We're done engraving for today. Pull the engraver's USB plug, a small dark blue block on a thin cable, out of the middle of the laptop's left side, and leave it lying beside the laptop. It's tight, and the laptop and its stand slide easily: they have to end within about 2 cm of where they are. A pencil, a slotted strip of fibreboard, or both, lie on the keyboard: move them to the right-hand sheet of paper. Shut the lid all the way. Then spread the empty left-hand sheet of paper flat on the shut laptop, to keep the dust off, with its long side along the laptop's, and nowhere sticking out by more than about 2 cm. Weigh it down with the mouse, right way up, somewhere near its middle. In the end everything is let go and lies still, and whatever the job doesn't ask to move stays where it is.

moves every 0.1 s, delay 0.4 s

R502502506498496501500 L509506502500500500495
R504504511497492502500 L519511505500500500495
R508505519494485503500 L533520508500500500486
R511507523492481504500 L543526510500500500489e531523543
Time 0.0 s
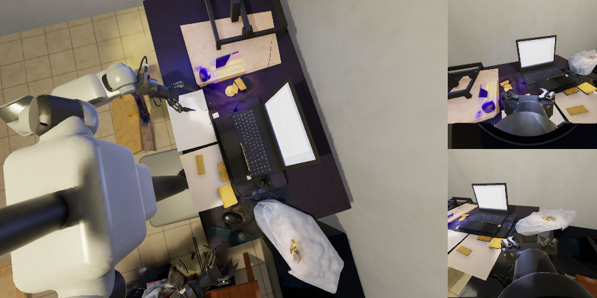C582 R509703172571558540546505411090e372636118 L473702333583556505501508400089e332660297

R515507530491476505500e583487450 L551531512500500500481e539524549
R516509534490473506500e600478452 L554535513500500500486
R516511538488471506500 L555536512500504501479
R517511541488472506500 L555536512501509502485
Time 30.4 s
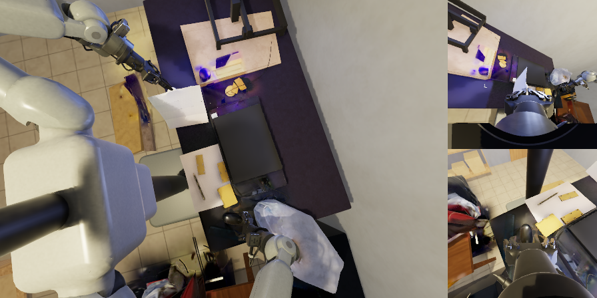C582 R516736193459590511522499597080e508595146 L452676332560577477528453416008e349560323

hold
L501497500499500499493
L502493499
L505488498497500499493
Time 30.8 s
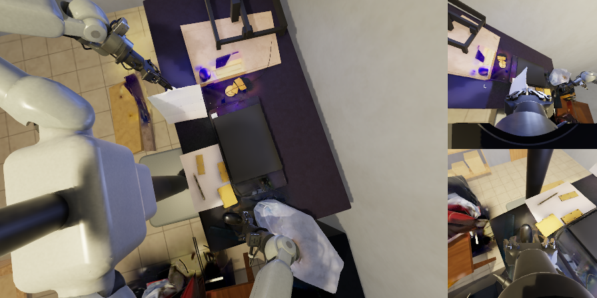C582 R516736193459590511522499597080e508595146 L452676332560577477528453416008e350558322

L508484495496500499493e512486497
L515483491496500499493e517483498
L518484486496501499493
L525484477496501499493
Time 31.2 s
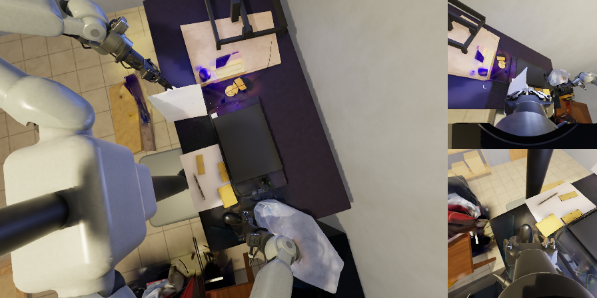C582 R516736193459590511522499597080e508595146 L453674331560576476527452417008e351557322

L531484473496501499493e519489505
L537486464496502499493e526487510
L541488462497501500493
L546493455497502500493
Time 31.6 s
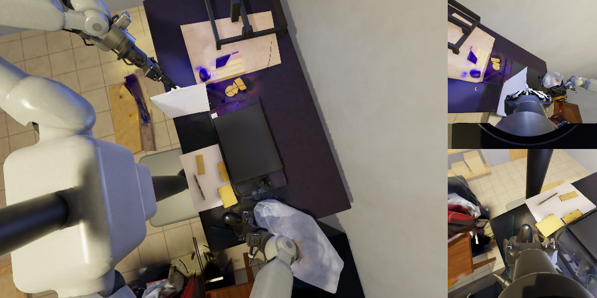C582 R516736193459590511522499597080e508595146 L460667327562573472527446420008e355553322

L550497452
L551500449
L551500448
L551501448499502500493
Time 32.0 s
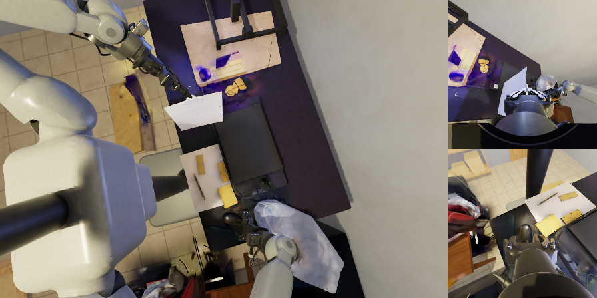C582 R516736193459590511522499597080e508595146 L476661314564570468526441423008e365551327

L552500450e550597583
L555496450498501498493
L559493450497500498493e583588543
L563496446e599568521
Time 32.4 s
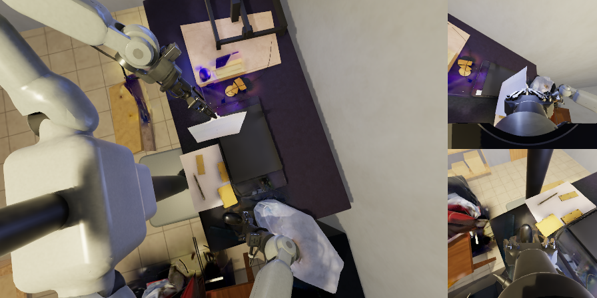C582 R516736193459590511522499597080e508595146 L497661296563570467526441424008e383557344

L568497439497498499493e609558505
L568498430496498499493e615549490
L565499423495499500493e611541477
L550502433496500501493e587530471
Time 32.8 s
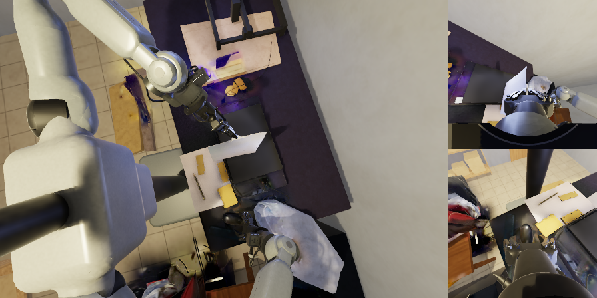C582 R516736193459590511522499597080e508595146 L514661280563570466524442422008e405584364

L534504455
L522506479501499500493
L514508488502500500493e521517489
L505512504504500501493e507524499
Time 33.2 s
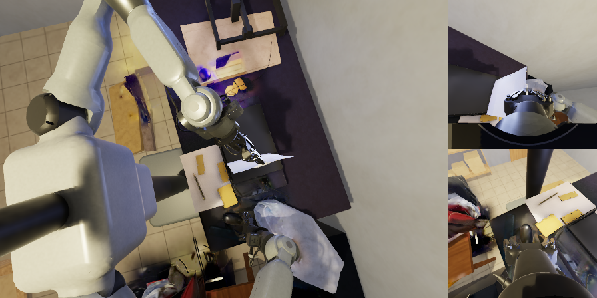C582 R516736193459590511522499597080e508595146 L536662256563569466524440424008e440597361

L498516511504500502493
L492520527505499502493
L487525538506500502493e476517517
L482532550508500503493e466520521
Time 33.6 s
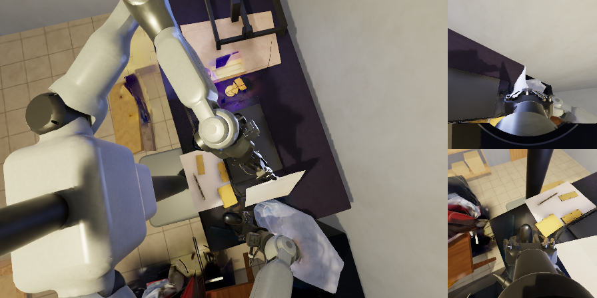C582 R516736193459590511522499597080e508595146 L544664247563570467524441423008e454602354

L480534554508500504493
L480538556509500504493
L480544555510500504493
L480548552511500504493
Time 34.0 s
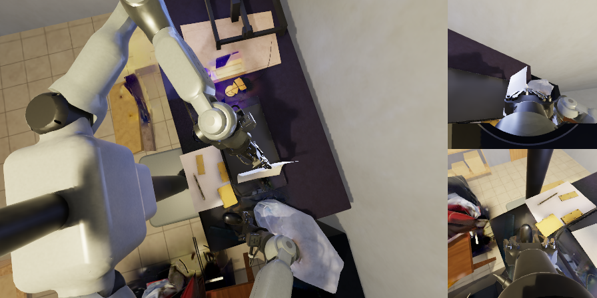C582 R516736193459590511522499597080e508595146 L541672259562573472526448419008e448608359

L480549551511500504493
L480551550511500505493
L481552551511499505493
L482551551512499505493
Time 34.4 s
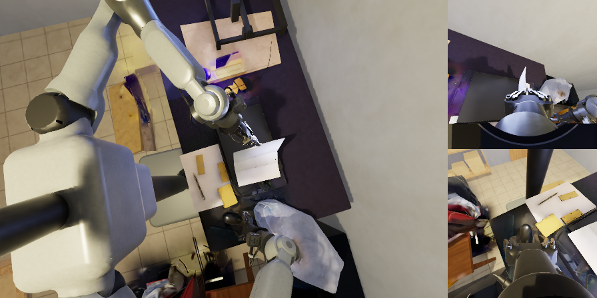C582 R516736193459590511522499597080e508595146 L534687282559579483528460413008e434613365

L481551550513500505493
L483548546513500505493
L483548543512499505493
L487543536511499505493
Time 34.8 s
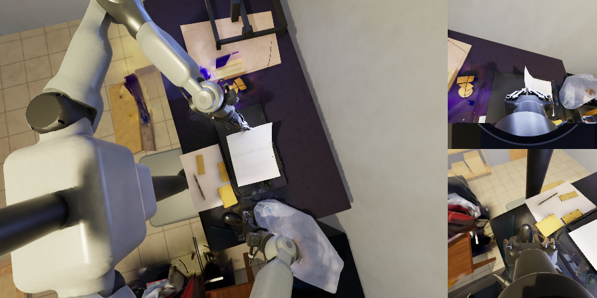C582 R516736193459590511522499597080e508595146 L528706303555584496529476407008e426615368

L488541530510500504493
L493533522508500503493e516500496
L492530516506499503493e519498495
L497518509504500502493
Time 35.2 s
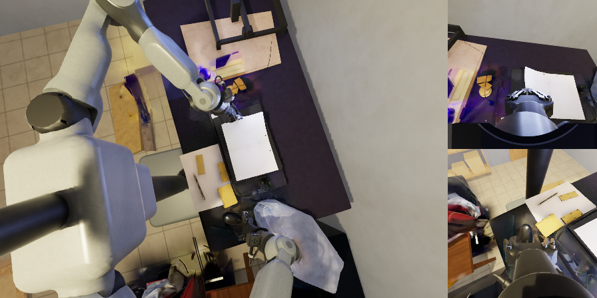C582 R516736193459590511522499597080e508595146 L522724320550586511530494405008e425618368

L498511506503500501493
L500505503
L498503502
L499501502
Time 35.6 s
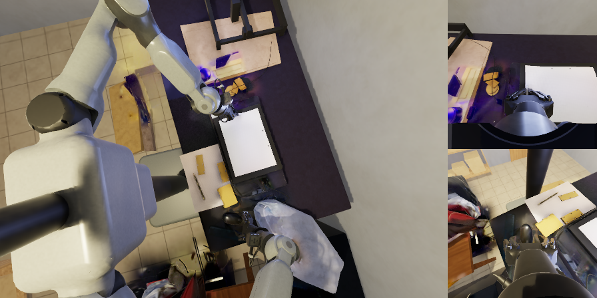C582 R516736193459590511522499597080e508595146 L519736328546586520531505405008e431619366

L499501502
L499501502
L499501502
hold
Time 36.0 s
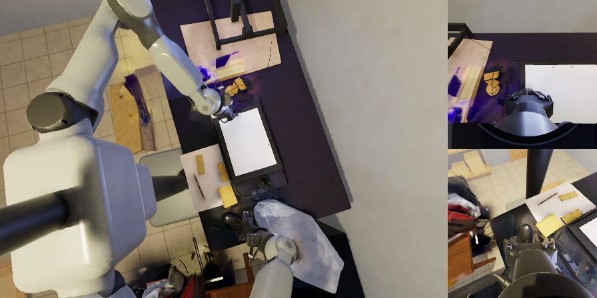C582 R516736193459590511522499597080e508595146 L519738329546586521531507405008e432619366

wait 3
R496507501500498500500 L500500500500500500525
R491515501500496500500 L500500500500500500525
R490522502500497500495 L500499500500500500521
R493525502500498500495 L500499500500500500506
R497520501500499500495e503519500 L500489501e500489501
R499514501e502516498 L500480502e495485502
